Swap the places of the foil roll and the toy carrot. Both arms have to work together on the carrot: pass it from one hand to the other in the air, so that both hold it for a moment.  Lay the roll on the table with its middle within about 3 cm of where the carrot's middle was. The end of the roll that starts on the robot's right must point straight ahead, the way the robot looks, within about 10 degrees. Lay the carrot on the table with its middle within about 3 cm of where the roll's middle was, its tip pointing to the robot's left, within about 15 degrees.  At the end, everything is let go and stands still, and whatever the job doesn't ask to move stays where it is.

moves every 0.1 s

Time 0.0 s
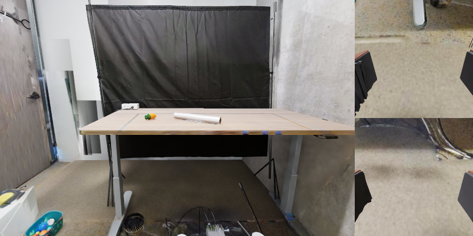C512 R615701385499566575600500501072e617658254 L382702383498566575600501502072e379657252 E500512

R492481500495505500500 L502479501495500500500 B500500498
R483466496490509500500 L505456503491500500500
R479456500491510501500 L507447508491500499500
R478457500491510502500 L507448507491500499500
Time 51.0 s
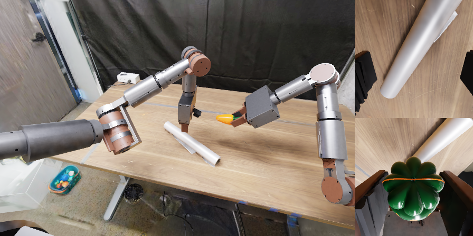C540 R554606372436574518474500403036e604602301 L511621383500600501475500403072e450581350 E514540

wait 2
L503503497500506500500
L507506494500512500500
L505505495500509500500
L504506495500509500500
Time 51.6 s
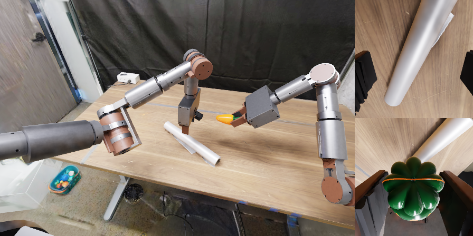C540 R554606372436574518474500403036e604602301 L513623381500600501464501407072e450582349 E514540

L506509495500513500500
L504507496500509500500
L502508497500509500500
L502512498500513500500e495499504
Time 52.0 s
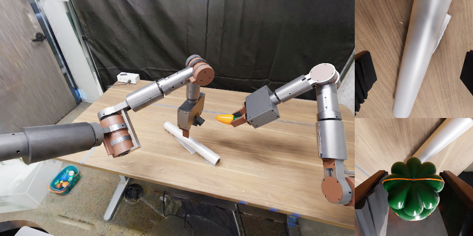C540 R554606372436574518474500403036e604602301 L516627379501600500446501416072e450583349 E514540

L501509498500509501500e495498504
L499509500500509501500
L501512499500513500500
L501509500500509500500
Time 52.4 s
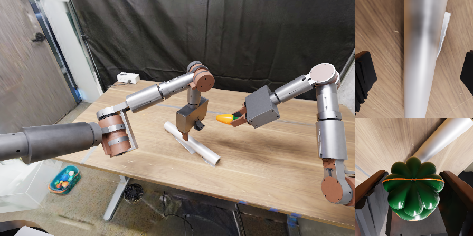C540 R554606372435574518474500403036e604602301 L516632379500600500433501425072e449584350 E514540

L500509500500504500500
L500512500500503500500
L500514499500503500500
L500508499
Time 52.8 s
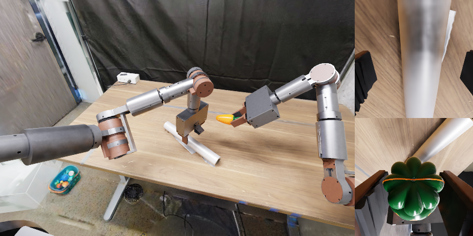C540 R554606372435574518474500403036e604602301 L516637378500600500430500429072e448587349 E514540

L499508500
L500512500
L500514500
L499512500e497501502
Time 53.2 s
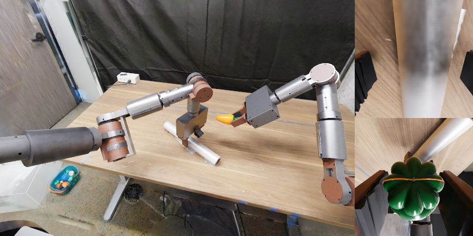C540 R554606372435574518474500403036e604602301 L517641378501600500430501429072e448589349 E514540

L499505500500500500495e497498503
L499500500500500501495
L500500500500500500490
L500500500500500500490
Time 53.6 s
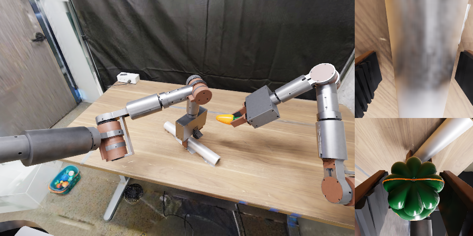C540 R554606372435574518474500403036e604602301 L516643379500600500430500429062e447589349 E514540

L500500500500500500490
L501499500500500500490
L500500500500500500490
L500500500500500500490
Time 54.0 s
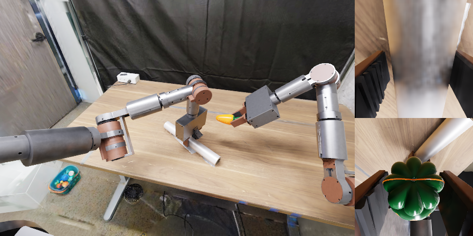C540 R554606372435574518474500403036e604602301 L516643379500600500430500429047e447589349 E514540

L500500500500500500490
L500499500500500500490
L500500500500500500490
L500500500500500500495
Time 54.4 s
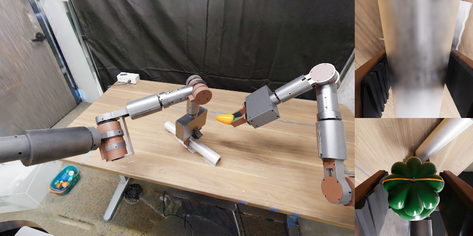C540 R554606372435574518474500403036e604602301 L516643379500600500430500429043e447588350 E514540

L500500500500500500495
L494484502500498500495
L488468505500495500505
L483466509500494500500
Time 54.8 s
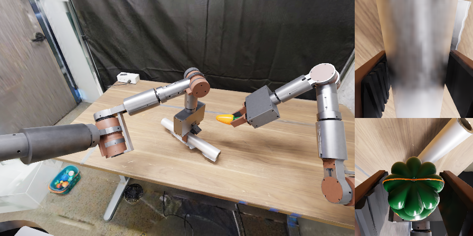C540 R554606372435574518474500403036e604602301 L513635380500600500433500426042e445586351 E514540

L479469510500494500500
L476472512501494500500
L474474513501494500500
L485485507500497499500
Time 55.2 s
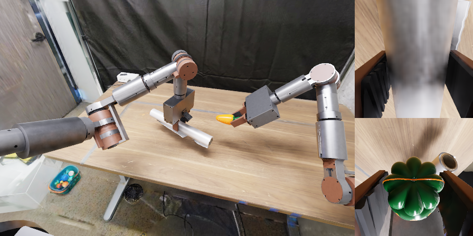C540 R554606372435574518474500403036e604602301 L502624384500600501440500420042e439583355 E514540

L497496502
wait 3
L499500501500499500500e500499500
L497501503500495500500e498501500
L493502505500491500500e496503501
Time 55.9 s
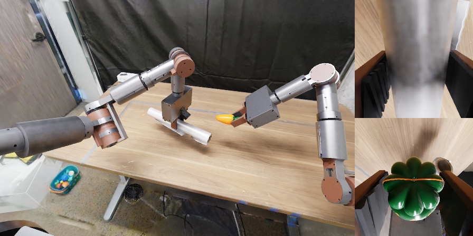C540 R554606372435574518474500403036e604602301 L501623385500600500444501417042e438583356 E514540

L489503507499487500500e493505501
L486505509499484500500e491506502
L483506510499481500500e488508502
L480506512499477500500e486509502
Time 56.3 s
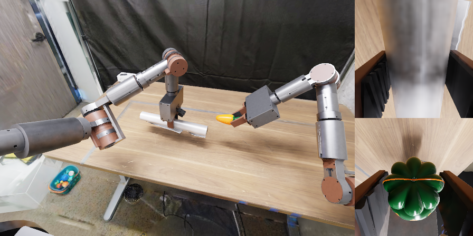C540 R554606372435574518474500403036e604602301 L497625389501600499464500407042e434585357 E514540

L478507513499475499500e484510502
L475508514499473500500e482512502
L472508515499471500500e482511501
L471507514500470500500e481512501
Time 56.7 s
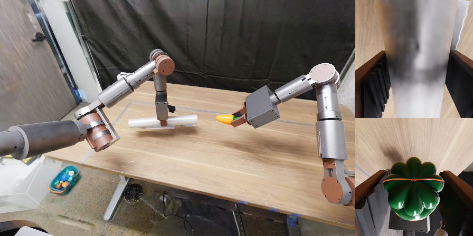C540 R554606372435574518474500403036e604602301 L484628396502600499512499401042e426590358 E514540

L469508514500470501500e481511500
L468508514499469500500e480511500
L467508513499469500500e480511499
L467508512500470501500e481510499
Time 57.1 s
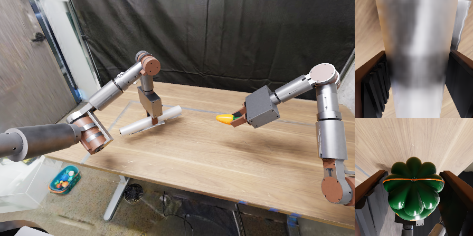C540 R554606372435574518474500403036e604602301 L471632402502600499557498418042e418595358 E514540

L468507511500471501500e482509499
L469506510500472501500e483508499
L471505509500474501500e484507498
L473504508500476501500e485506498
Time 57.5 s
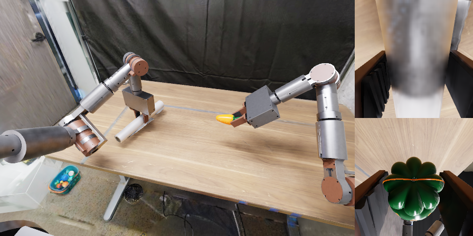C540 R554606372435574518474500403036e604602301 L458634406501600500586499449042e411599357 E514540

L475504507500479501500e486506498
L479503506501483500500e488505498
L483502504501485500500e490504498
L487502502500489501500e494502499
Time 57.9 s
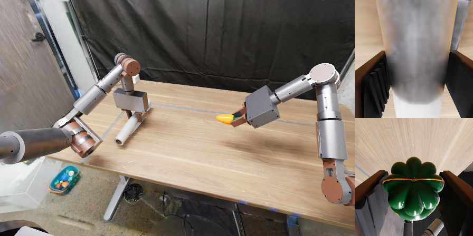C540 R554606372435574518474500403036e604602301 L450635408501600501596500472042e407601356 E514540

L493501502500495500500e497501500
L498500501e499500500
hold
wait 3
R492506502e496502499
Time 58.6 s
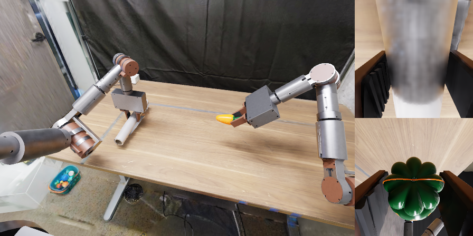C540 R554607372435574518474500403036e603603301 L448636408501600501597500475042e406601356 E514540

R473522509500500501500e485505496
R451540513499499502500e473508492
R437554510e466509489
R434557503500498499500e465509487
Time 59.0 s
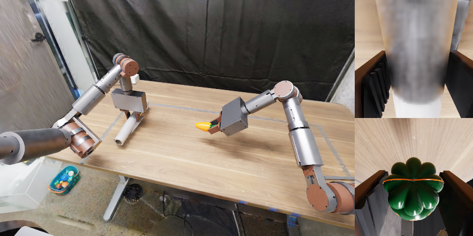C540 R532625378434573517474500403036e593606298 L448636408501600501597500475042e406601356 E514540

R443550497500497499500e470507488
R464531495e481503493
R486512496e493501497
R497502499
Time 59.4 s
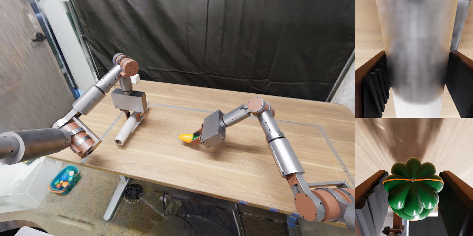C540 R519637376434574515477499403036e585608294 L448636408501600501597500475042e406601356 E514540

hold
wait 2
R500502500 L500502500
R500505500 L500505500
R500506500 L500505500
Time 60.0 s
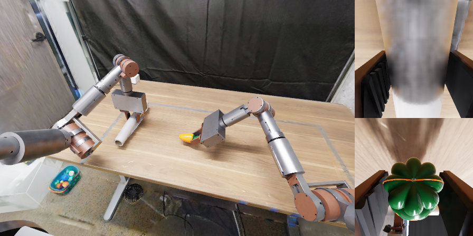C540 R519637377434574515477500403036e586608294 L448637408500600500597500475042e406602356 E514540

R500504500 L500505500
R500504500e509500502 L499504500
R501504500e511499503 L500504500
R502503500 L500503500
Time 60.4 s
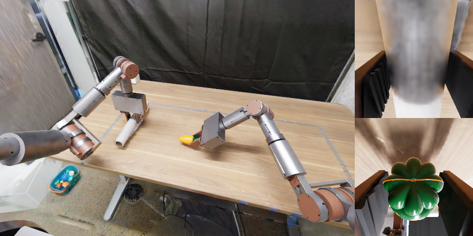C540 R519640376434574515477499403036e588609294 L448638408501600500597500475042e405603356 E514540

R501502501 L500502500
R500503500 L500502500
R500503500 L500502500
R500502500 L500502500e496498501
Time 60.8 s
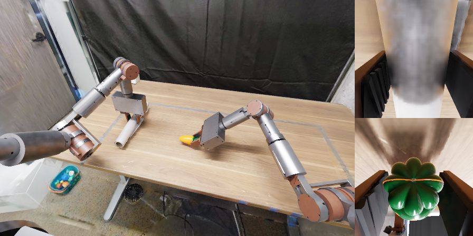C540 R519641377434574515477500403036e588609295 L448639408501600501597499475042e405603355 E514540

R500502500e507499502 L500502500e495497502
R500503500e508499502 L499503500
R501504500 L499503500
R501502500 L500502500
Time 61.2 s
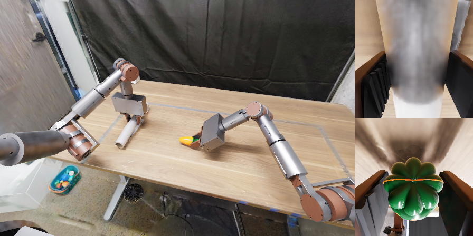C540 R519642377434574515477500403036e590609295 L448641409501600501597500475042e404603355 E514540

R501502500 L500502500
R500502500 L500502500
R500502500 L500502500
R500503500 L500502500
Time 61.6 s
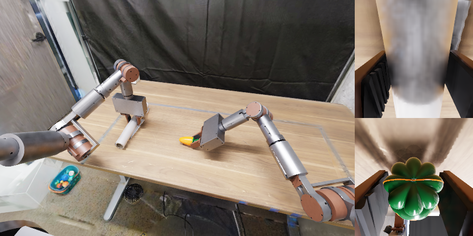C540 R519643377434574516477500403036e590609295 L448642408501600501597499475042e403603355 E514540

Re507498502
Re507498502
hold
hold
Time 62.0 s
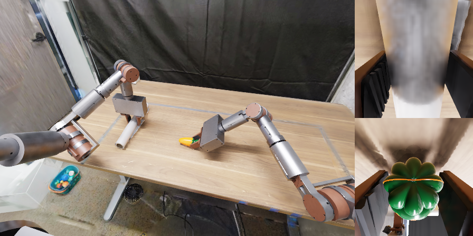C540 R519643377434574515477499403036e592609295 L448642408501600500597499475042e403603355 E514540

hold
R500500500500500499528 L500500500500499500522
R500499500500500499528 L500500500500499500522
R500499500500500500509 L500500500500500500506
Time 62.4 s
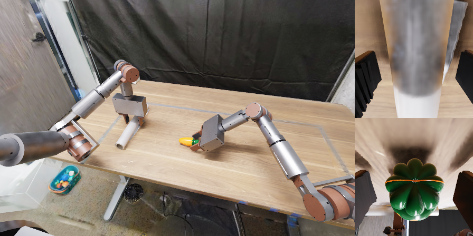C540 R519643377435574515477500403064e592609295 L448642409501600501597500476064e403603355 E514540

hold
hold
hold
R508479498 L500477498
